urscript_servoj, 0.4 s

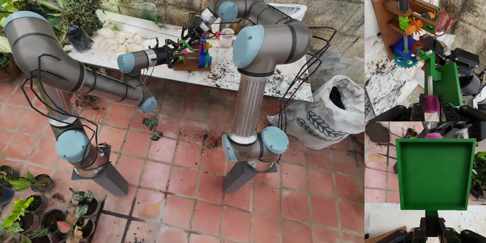R joints 94 -67 85 -90 -46 8, 550 -50 192, -26 67 -69, 28 74 61, 20. L joints 31 -77 129 -215 -86 60, 447 -43 247, 54 -78 -30, 55 7 83, 21. Camera -341 3 944, 49 -4 -87, -4 -100 2
servoj([1.6487, -1.1708, 1.4780, -1.5791, -0.8086, 0.1452]) # right
rq_move(196) # right
servoj([0.5353, -1.3363, 2.2601, -3.7603, -1.5021, 1.0436]) # left
rq_move(195) # left

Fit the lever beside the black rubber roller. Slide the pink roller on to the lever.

rq_move(255) # right
servoj([0.5834, -1.2824, 2.2351, -3.7898, -1.5446, 1.0587]) # left
rq_move(254) # left
